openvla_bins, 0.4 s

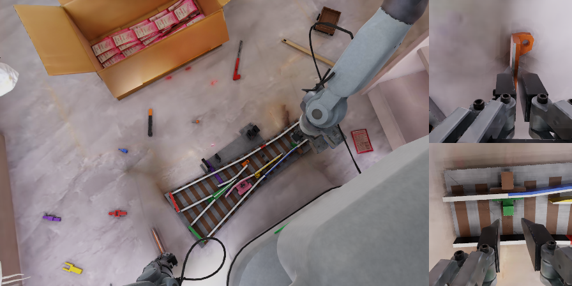R 278 -13 1052, -1 25 97, -80 58 -15, 24. L -168 365 1015, -12 2 99, -89 44 -12, 6. Camera 1089, 0 -25 -97

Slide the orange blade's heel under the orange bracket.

128 128 128 128 128 128 61 127 128 128 129 128 128 0
